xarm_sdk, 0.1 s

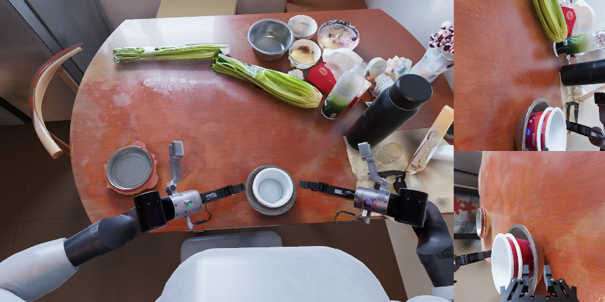R 291 -221 61, 42 77 -48, 0 -53 -85, 21. L 292 -21 82, 27 -81 -51, -1 -53 84, 21. Camera 117 26 822, 37 -3 -93, -9 -100 0
right.set_servo_cartesian([291.0, -220.5, 61.1, -119.6, -12.6, -21.4])
right.set_gripper_position(253)
left.set_servo_cartesian([291.7, -20.7, 81.6, 121.3, -8.5, 13.1])
left.set_gripper_position(255)

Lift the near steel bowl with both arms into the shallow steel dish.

right.set_servo_cartesian([290.9, -220.3, 61.2, -119.6, -12.7, -21.3])
right.set_gripper_position(262)
left.set_servo_cartesian([291.8, -19.6, 78.0, 121.2, -8.4, 13.1])
left.set_gripper_position(261)
